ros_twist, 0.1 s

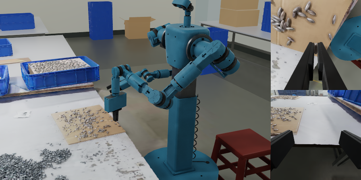R 384 -421 77, 93 0 -36, 1 -100 2, 72. L 482 60 65, 1 -3 -100, -90 -44 0, 5. Camera 942 1677 861, -32 -88 -34, -94 34 0

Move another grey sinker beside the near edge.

right_twist: {linear: {x: 0.000, y: 0.000, z: 0.000}, angular: {x: 0.00, y: 0.00, z: 0.00}}
right_gripper: {position: 0.072}
left_twist: {linear: {x: -0.016, y: 0.033, z: -0.051}, angular: {x: 0.10, y: -0.03, z: -0.31}}
left_gripper: {position: 0.000}
